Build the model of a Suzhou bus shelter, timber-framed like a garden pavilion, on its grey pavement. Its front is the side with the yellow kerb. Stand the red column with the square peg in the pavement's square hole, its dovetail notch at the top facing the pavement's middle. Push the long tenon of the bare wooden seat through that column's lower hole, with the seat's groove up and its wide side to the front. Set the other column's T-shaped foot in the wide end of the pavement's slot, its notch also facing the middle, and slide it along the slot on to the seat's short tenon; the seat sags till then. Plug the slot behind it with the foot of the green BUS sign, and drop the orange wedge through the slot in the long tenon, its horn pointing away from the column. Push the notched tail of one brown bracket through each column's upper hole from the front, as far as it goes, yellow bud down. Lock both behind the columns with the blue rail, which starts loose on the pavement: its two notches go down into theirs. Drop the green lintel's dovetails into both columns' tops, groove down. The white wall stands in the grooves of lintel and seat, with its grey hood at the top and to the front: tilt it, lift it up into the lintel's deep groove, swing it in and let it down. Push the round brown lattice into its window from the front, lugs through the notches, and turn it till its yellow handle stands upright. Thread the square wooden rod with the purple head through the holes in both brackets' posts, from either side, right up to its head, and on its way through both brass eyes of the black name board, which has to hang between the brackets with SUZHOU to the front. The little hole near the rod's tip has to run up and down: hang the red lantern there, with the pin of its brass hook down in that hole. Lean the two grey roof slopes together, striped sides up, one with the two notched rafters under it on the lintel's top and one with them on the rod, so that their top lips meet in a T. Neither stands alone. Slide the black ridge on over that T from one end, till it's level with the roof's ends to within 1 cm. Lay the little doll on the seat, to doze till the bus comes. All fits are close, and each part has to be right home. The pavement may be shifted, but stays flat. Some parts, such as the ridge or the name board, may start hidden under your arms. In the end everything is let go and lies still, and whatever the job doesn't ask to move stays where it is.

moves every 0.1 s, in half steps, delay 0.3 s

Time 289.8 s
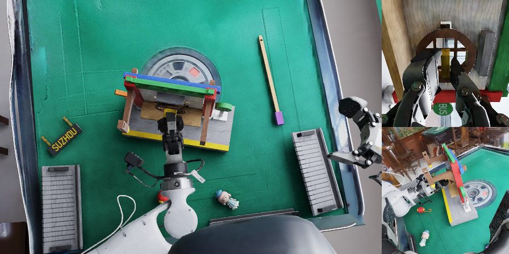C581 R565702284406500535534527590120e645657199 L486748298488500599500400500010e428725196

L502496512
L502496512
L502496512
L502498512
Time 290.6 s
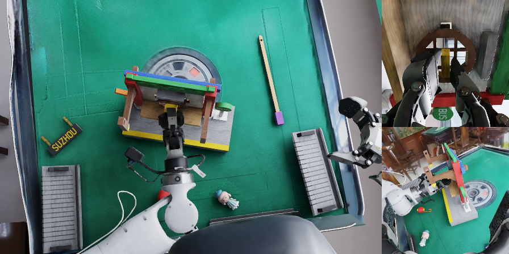C581 R565702284406500535534527590120e645657199 L486748301488500599500400500010e429725198

L501498504
L501498504
L501498504
L501498504
L501498504
L501498504
L501498504
L501498504
L501498504
L500498500
L499498494
L498498488502502500492
L498498486
L500500490
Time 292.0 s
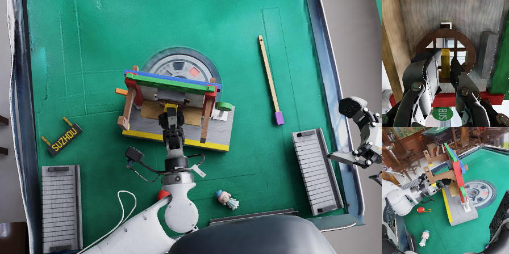C581 R565702284406500535534527590120e645657199 L486748301488500599500400500010e429725197

L501498496
hold
hold
hold
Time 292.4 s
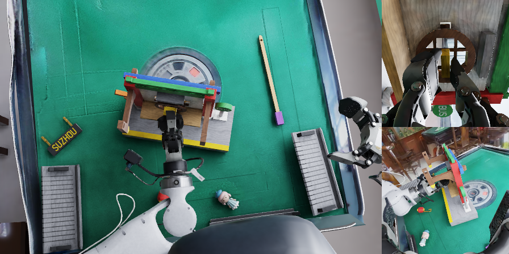C581 R565702284406500535534527590120e645657199 L486748299489499599500400499010e428725196

L502500498
hold
L502502502
L503500509
L503498509
L501496508
L501498506
L501500506
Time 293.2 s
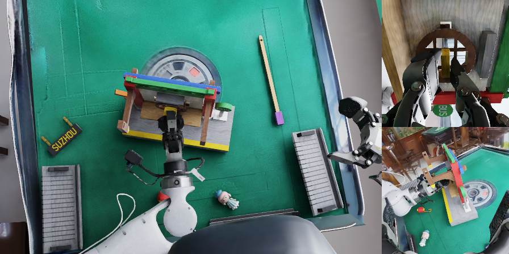C581 R565702284406500535534527590120e645657199 L486748299489499599500400499010e428725197

L501502506
L499502506
L499500506
L501496506
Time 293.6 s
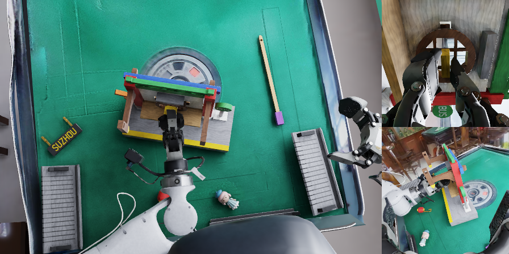C581 R565702284406500535534527590120e645657199 L486748300489499599500400499010e428725197

L501496508
L502496512
L502496511
L501498508
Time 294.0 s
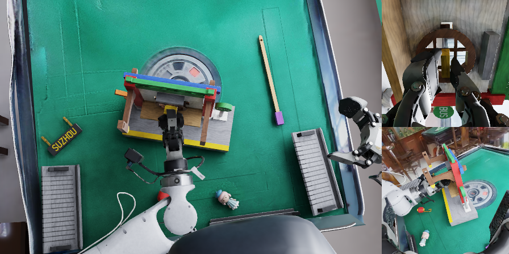C581 R565702284406500535534527590120e645657199 L486748300489499599500400499010e429725197

L501498506
L501498506
L501498506
L501498506
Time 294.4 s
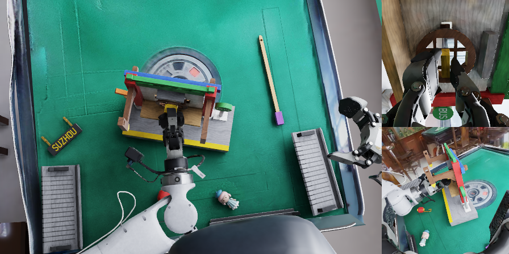C581 R565702284406500535534527590120e645657199 L486748301489499599500400499010e429725198

L501498506
L501498506
L501498506
L501498506
L499496506
L499496506
L501498506
L500496500
L499496496
L498496489
L496500485
L499502492
hold
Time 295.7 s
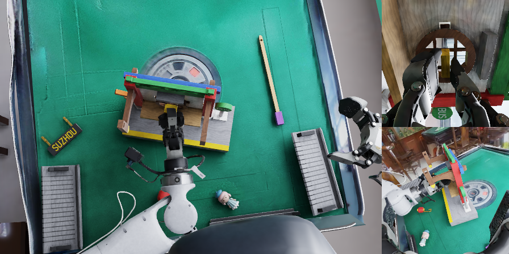C581 R565702284406500535534527590120e645657199 L486747300489499599500400499010e428725197

hold
hold
hold
hold
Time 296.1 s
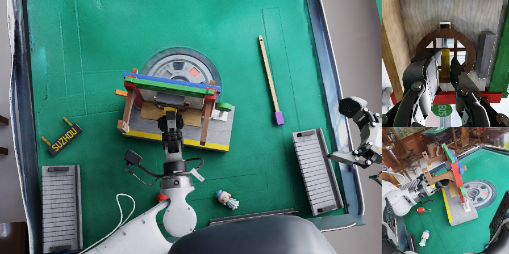C581 R565702284406500535534527590120e645657199 L486748299489499599500400499010e428725197

hold
L502500502
L501500504
L501500506
L501498508
L501498506
L503498505
L501496504
L499494504
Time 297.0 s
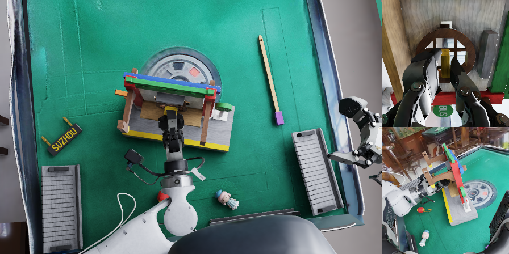C581 R565702284406500535534527590120e645657199 L486748300489499599500400499010e429725197

L497494504
L495494505
L493498505
L495498505
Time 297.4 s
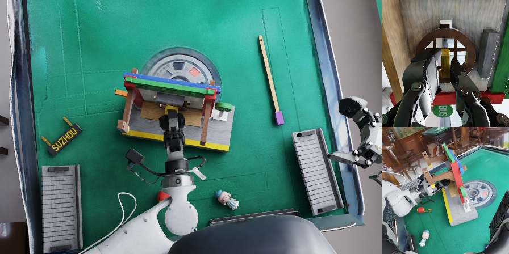C581 R565702284406500535534527590120e645657199 L486748300489499599500400499010e429725197

L497500504
L497502504
L500502502
L504500503
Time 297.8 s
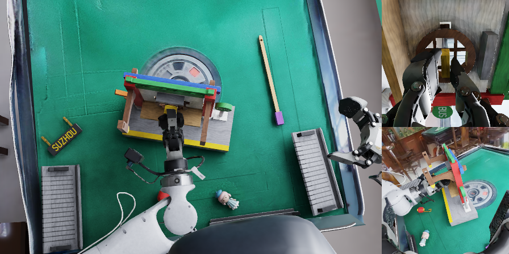C581 R565702284406500535534527590120e645657199 L486748300489499599500400499010e429725197

L506496503
L504494503
L500494502
L497494504
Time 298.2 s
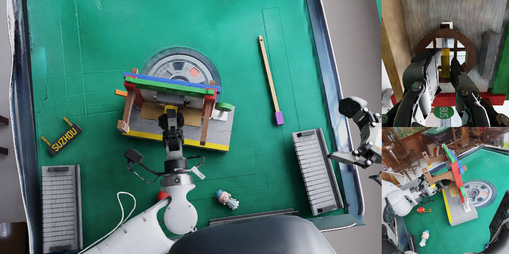C581 R565702284406500535534527590120e645657199 L486748300489499599500400499010e429725197

L499496508
L498496510
L498496510
L499498506
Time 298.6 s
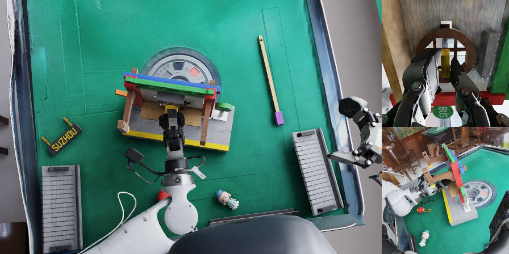C581 R565702284406500535534527590120e645657199 L486748300489499599500400499010e429725197

L499498506e505502495
L499498506
L497498504
L497498504
